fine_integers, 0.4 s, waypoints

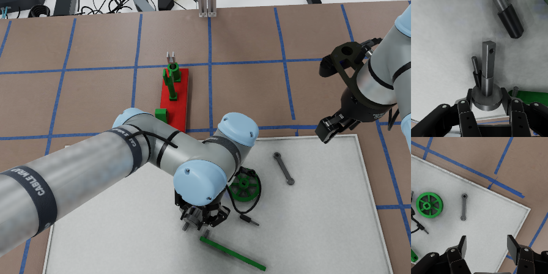R 433 -267 220, 0 0 -100, 43 -90 0, 64. L 287 53 35, -41 34 -84, -52 -85 -9, 46. Camera 176 -4 792, 41 2 -91, -2 -100 -4
43261,-26747,21966,-30639,-6847,-56,6397,28727,5253,3466,-27156,7369,7426,4619

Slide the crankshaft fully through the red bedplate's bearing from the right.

43287,-26750,21992,-30640,-6856,-58,6410,28665,5300,6684,-27140,7367,7458,597
